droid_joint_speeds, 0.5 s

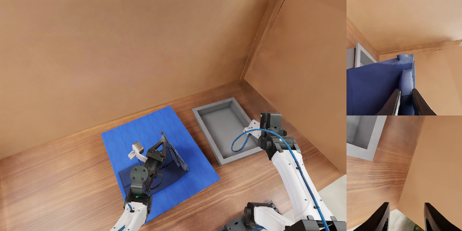R joints -26 64 56 -43 33 -63, 220 -463 235, 22 -73 -65, 31 -58 75, 33. L joints -31 93 39 56 15 -80, 374 -24 253, 70 -71 4, -15 -9 98, 12. Camera 30 85 905, 55 -25 -80, -41 -91 0

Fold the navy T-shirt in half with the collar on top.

[0.00, 0.00, 0.00, 0.00, 0.00, 0.00, 0.64, 0.30, 0.21, -0.36, 0.80, 0.24, -0.34, 1.00]
